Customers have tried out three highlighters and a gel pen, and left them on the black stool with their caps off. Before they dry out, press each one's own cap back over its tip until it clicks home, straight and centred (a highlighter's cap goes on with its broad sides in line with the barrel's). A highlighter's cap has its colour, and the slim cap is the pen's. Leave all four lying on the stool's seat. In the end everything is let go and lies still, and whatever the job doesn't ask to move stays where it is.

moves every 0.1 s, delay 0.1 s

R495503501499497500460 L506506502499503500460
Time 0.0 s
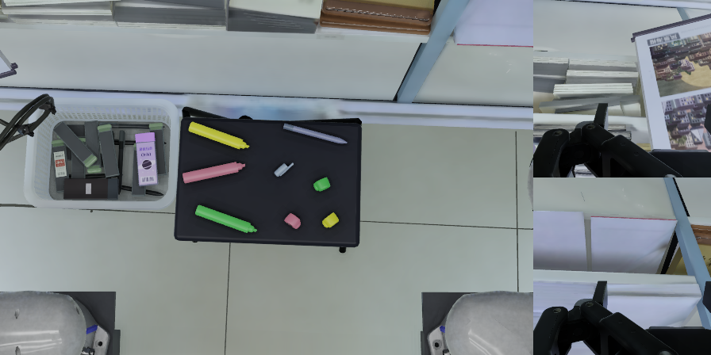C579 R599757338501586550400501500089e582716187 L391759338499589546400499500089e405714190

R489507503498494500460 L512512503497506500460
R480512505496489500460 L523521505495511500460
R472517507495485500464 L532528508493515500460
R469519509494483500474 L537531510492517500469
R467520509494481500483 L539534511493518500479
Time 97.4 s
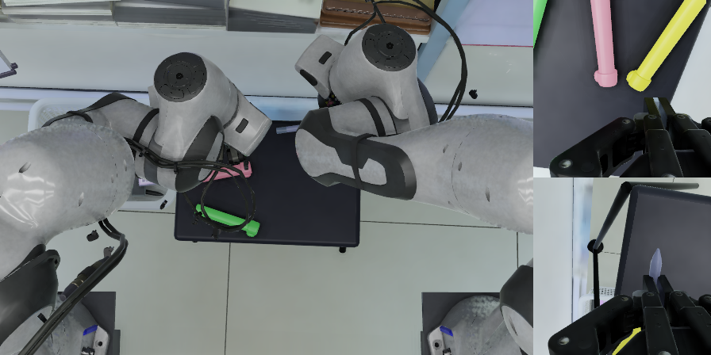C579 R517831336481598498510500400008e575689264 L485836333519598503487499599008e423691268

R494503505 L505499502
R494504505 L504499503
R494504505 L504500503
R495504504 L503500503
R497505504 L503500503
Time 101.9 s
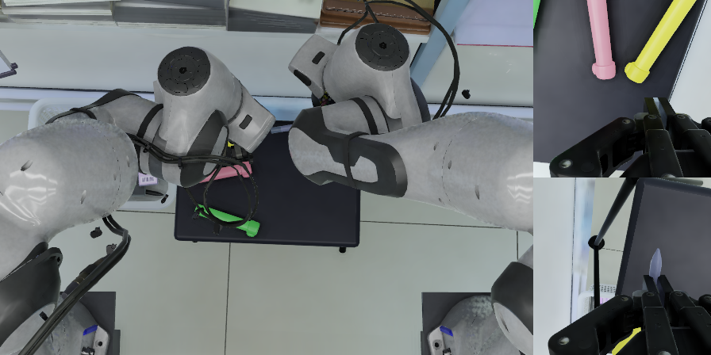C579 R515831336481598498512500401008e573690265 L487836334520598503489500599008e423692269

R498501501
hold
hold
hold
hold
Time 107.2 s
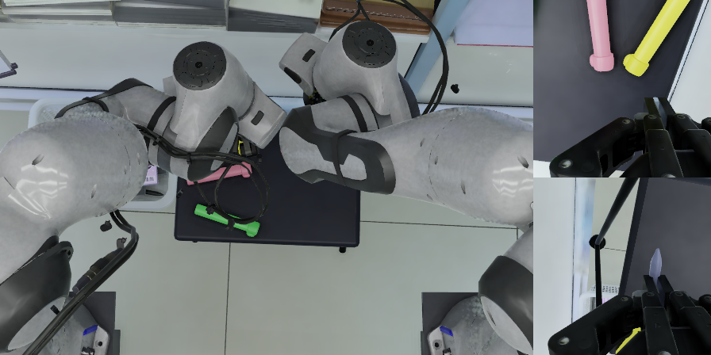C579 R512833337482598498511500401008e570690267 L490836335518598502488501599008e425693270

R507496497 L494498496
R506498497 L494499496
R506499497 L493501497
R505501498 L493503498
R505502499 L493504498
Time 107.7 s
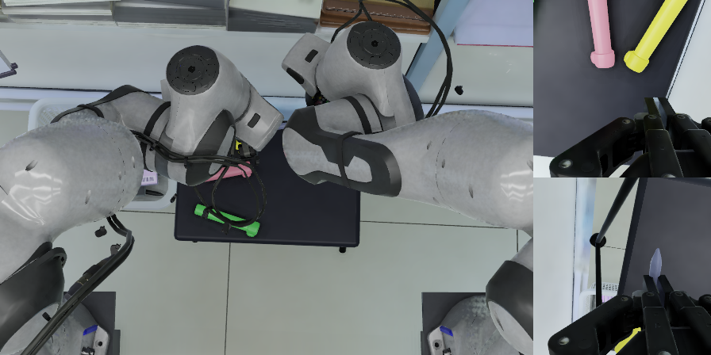C579 R512831337481598498512500401008e572690266 L490835334520598503488499599008e424692269

R505502499 L493504498
R505502499 L493504499
R502502499 L496504499499500501514
R499503499 L499503499499500501505
R499503499 L499503499499500501516
R497502499 L501502500499500501507
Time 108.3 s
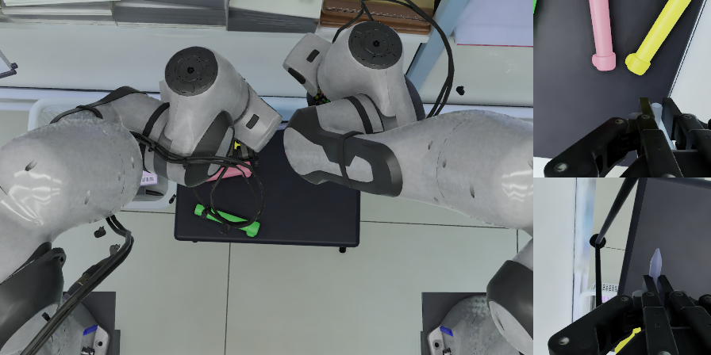C579 R513831337481598498511500401008e572690266 L489835334520598503488500599017e424692269

R495501498 L503500501499501501509
R495501498 L504500501
R495501498 L504500501
R496501499 L504500501
R498501500 L504500501
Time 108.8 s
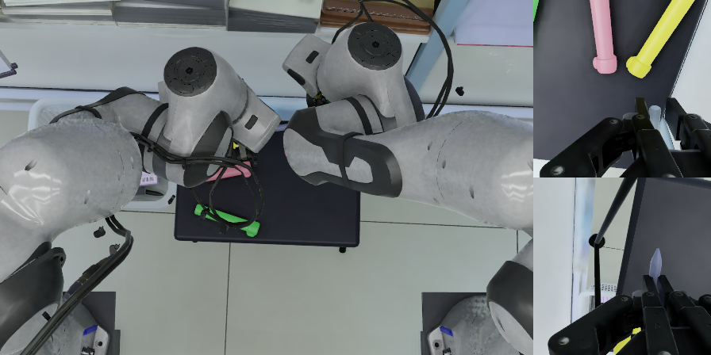C579 R512831336481598498512500401008e572690265 L489836334520598503488500599025e424692269

R499501501 L504500502
R499501501 L503500502
R499501501 L502501502
R502501501 L497499502
R504501502 L492497501
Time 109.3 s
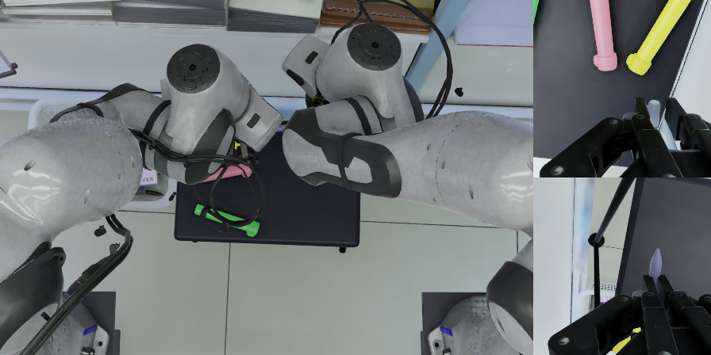C579 R512831336481598498512500401008e572690266 L489835334519598502490500599025e424692269

R510511496499500504492 L481493501
R515522490499500507492 L471490502500499501500
R517531487500500508492 L459487503500499502500
R518537487501499506492 L450486504501499503500
R517538489501499504492 L446487504501499503500
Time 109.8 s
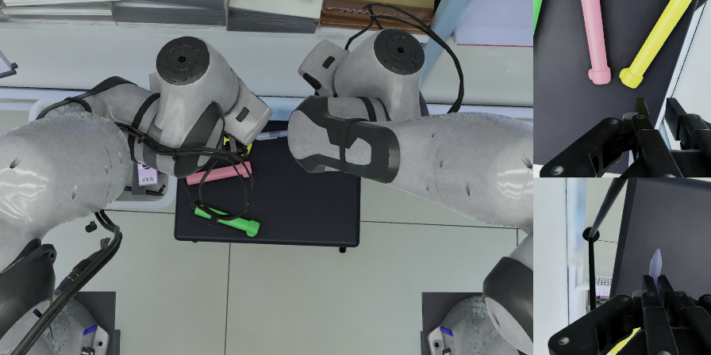C579 R515836334472596495511498401008e571690267 L483834336517599501489501599025e421691268

R511532495 L446489503500500504500
R507525501 L447490501500500504500
R504518504 L455492500500500503500
R501513506 L455493501500500503500
R500511508 L454494501500501503500
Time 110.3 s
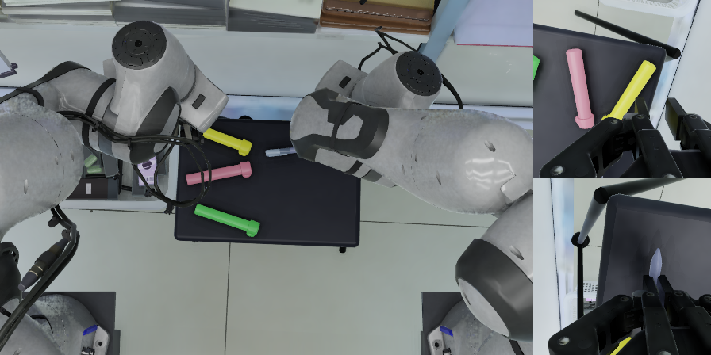C579 R518846330469595494512497401008e565693271 L464831340511599501488500599025e413689265

R500509508 L459495501500501503500
R500508508 L457494502500501503500
R501507508 L457494502500501503500
R501506508 L460495501500502503500
R501504508 L464495500500502502500
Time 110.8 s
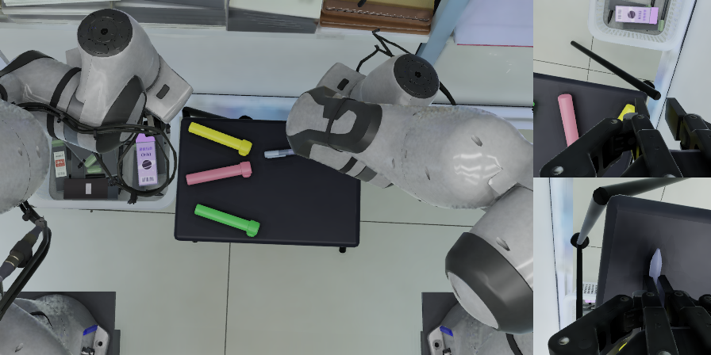C579 R518848330469595494512498401008e563694273 L449830343505600500487500599025e409688262

R502503507 L469495499500502502500
R502502507 L474496498
R502502507 L479496497500501501500
R501502506 L483497496
R500502504 L486497495
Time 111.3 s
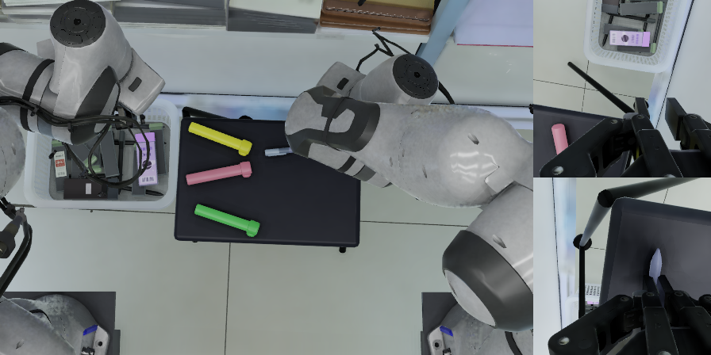C579 R518849331470595495512499401008e563694274 L438829345501600500487500599025e406688261

R500502502 L491498494
R500501501500500500514 L492498494500502500540
R500500500500500500505 L492498494500502500540
L491498495500502500540
L490497496500501500540
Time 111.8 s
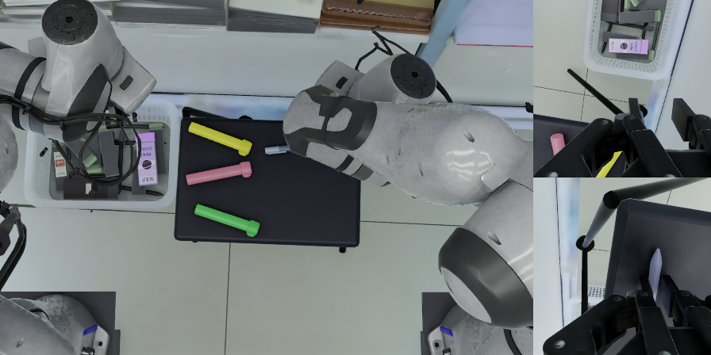C579 R518849332470595496512500401015e562695274 L434829345500600499487500599042e405688261

R500499499500500500509 L492497496501501499540
R500499499500500500509 L495497495501501499534
R500499499500500500506 L498498494500502499525
L500498493500502499516
L500499493500502499507
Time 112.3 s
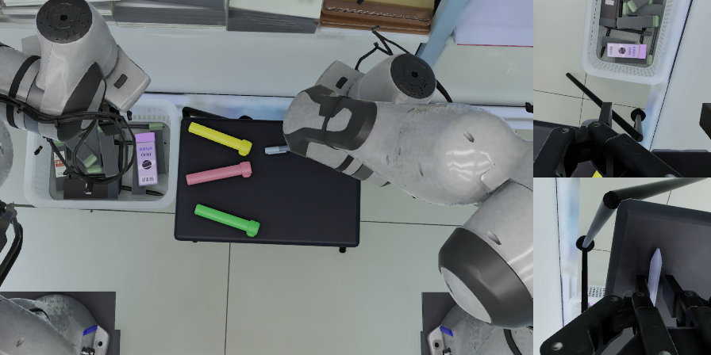C579 R518849332470595496512500401022e562695274 L432829346499600500487500599086e405688260

L500499494
L500499494
L501499496
L502499497
L502499499
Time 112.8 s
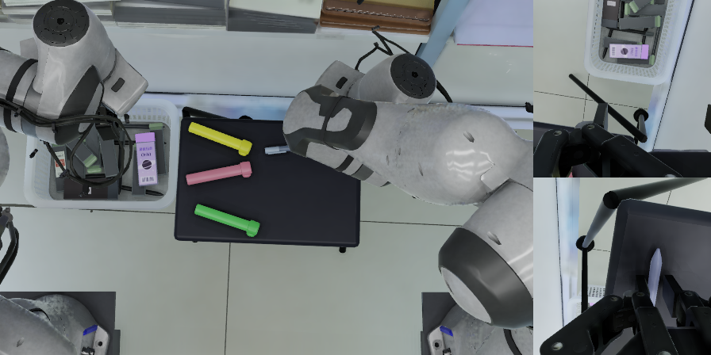C579 R518849332470595496512500401022e562695274 L431828344499600499489501599089e404688259

hold
hold
hold
hold
hold
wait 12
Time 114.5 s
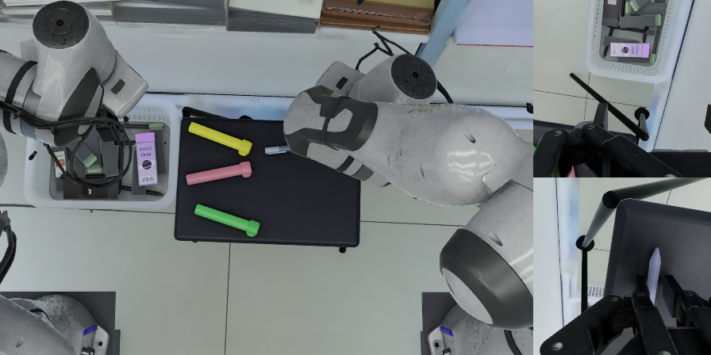C579 R518849332470595496512500401022e562694274 L432828344500600500489500599089e404688258

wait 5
R500493500
R500486500
R507476502500501499500
R514468503500502498500
R527467505500503496500
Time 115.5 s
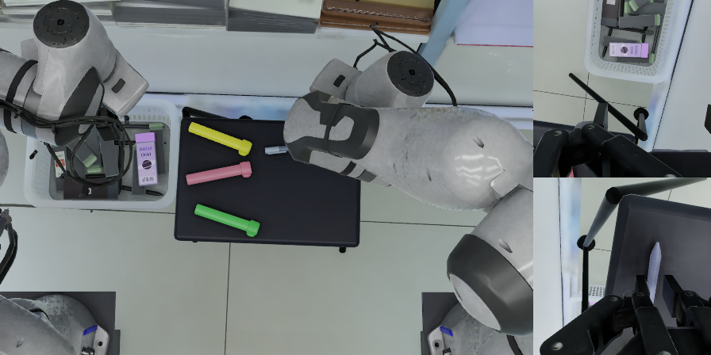C579 R518846332472596497512500401022e565693272 L432828344500600500489500599089e404688259

R537468505499504495500
R538473503498504495500
R543478503498505494500
R547482505497505492500
R542487504497504493500
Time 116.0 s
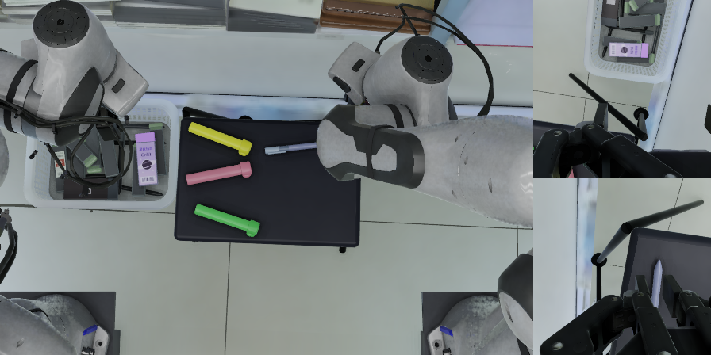C579 R529836337480598501509503400022e576689265 L432828344500600500489500599089e404688259

R544488505497505493500
R544489506497505492500
R542490505497505492500
R539490505497504493540
R535491504496504494540
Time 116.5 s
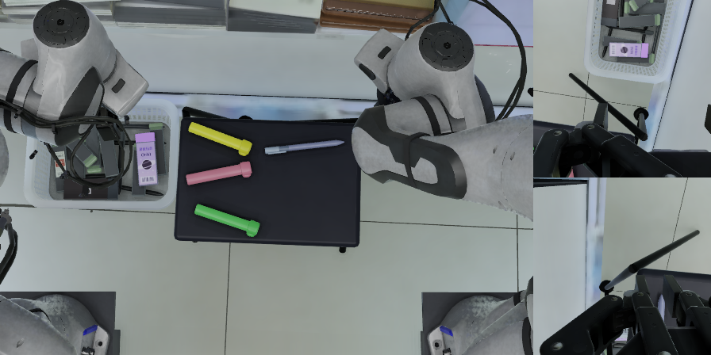C579 R543832340490599502505503400024e582688260 L432828344500600500489500599089e404688259

R531493503496503495540
R528494503496503495540
R524494503497503496540
R521495503497502496537
R517496503497502497529
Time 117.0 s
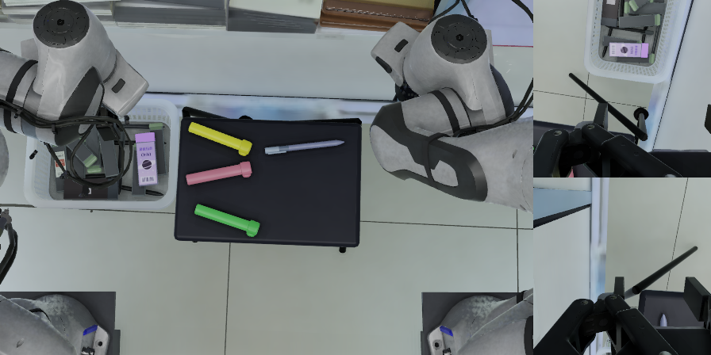C579 R551830342495600502502503400064e584688258 L432828344500600500489500599089e404688259

R517496502497502497520
R517496503496502497512
R518496503496502497500
R518495504497502497500
R516496503497502497500
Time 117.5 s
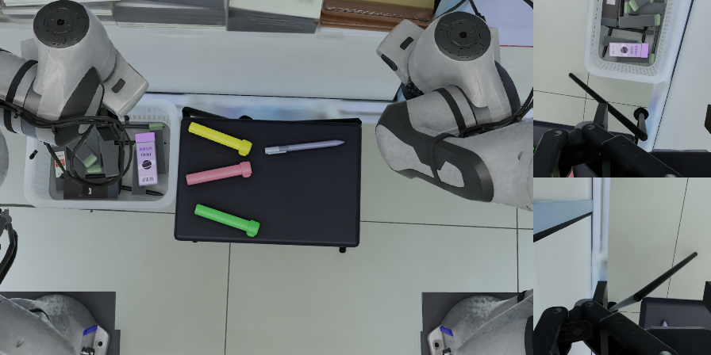C579 R554829342498600502501502400089e585688258 L432828344500600500489500599089e404688259

R513497502497502498500
R511497501496501498500
R510498501496501498500
R510498502497501498500
R510498502497501498500
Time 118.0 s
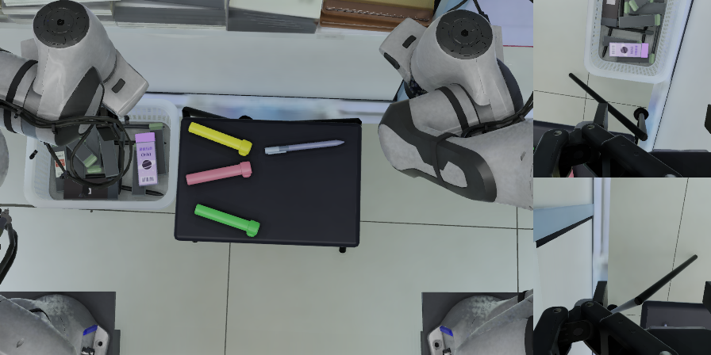C579 R555829343499600502501502400089e585688257 L432828344500600500489500599089e404688259

R509498502497501499500
R506499502
R503500501
hold
hold
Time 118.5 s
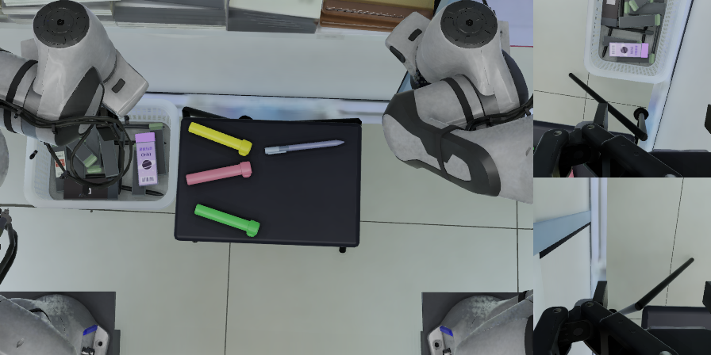C579 R558828343500600500499500400089e586688257 L432828344500600500489500599089e404688259

R499502500
R499502500
R499502500
R499502500
hold
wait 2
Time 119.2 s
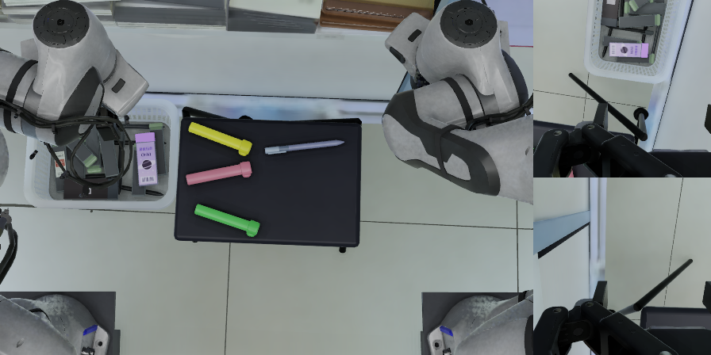C579 R558828343500600499500499400089e585688258 L432828344500600500489500599089e404688259

hold
hold
hold
hold
hold
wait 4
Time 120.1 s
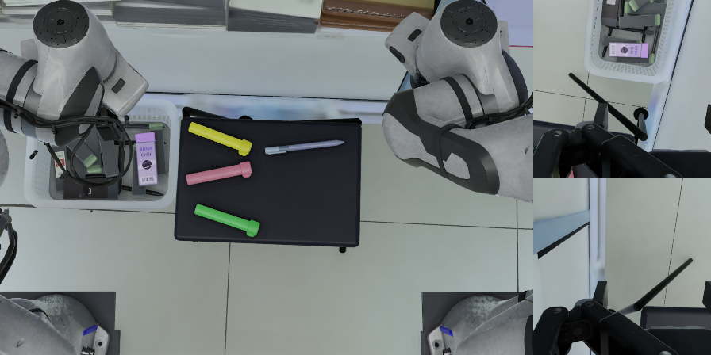C579 R558828343500600499500499400089e585688258 L432828344500600500489500599089e404688259

hold
hold
hold
hold
hold
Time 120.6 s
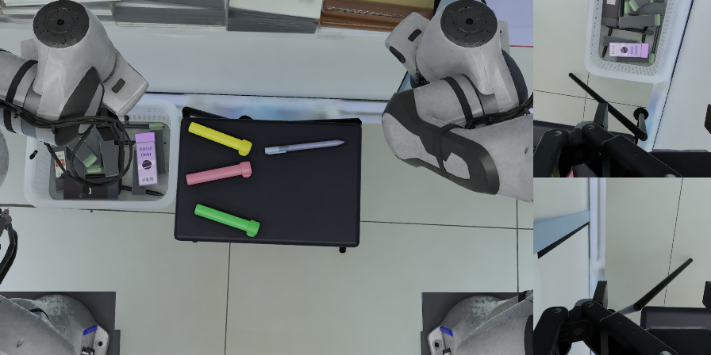C579 R558828343500600499500499400089e585688258 L432828344500600500489500599089e404688259

done
